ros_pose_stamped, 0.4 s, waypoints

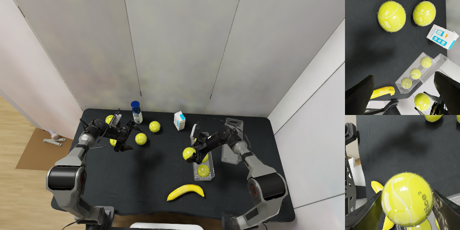R 276 -92 176, -11 61 -79, 92 -23 -30, 64. L 347 180 174, 19 -61 -77, 72 -45 53, 92. Camera -91 0 1060, 55 0 -83, 4 -100 2
right_pose: {position: {x: 0.2762, y: -0.0918, z: 0.1756}, orientation: {x: -0.772, y: -0.545, z: -0.140, w: 0.296}}
right_gripper: {position: 0.0637}
left_pose: {position: {x: 0.3467, y: 0.1803, z: 0.1740}, orientation: {x: 0.851, y: 0.403, z: -0.045, w: 0.335}}
left_gripper: {position: 0.0917}

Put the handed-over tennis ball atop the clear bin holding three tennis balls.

right_pose: {position: {x: 0.2854, y: -0.1465, z: 0.1544}, orientation: {x: -0.779, y: -0.613, z: -0.065, w: 0.118}}
right_gripper: {position: 0.0487}
left_pose: {position: {x: 0.3785, y: 0.2904, z: 0.1347}, orientation: {x: 0.859, y: 0.474, z: -0.042, w: 0.187}}
left_gripper: {position: 0.0916}
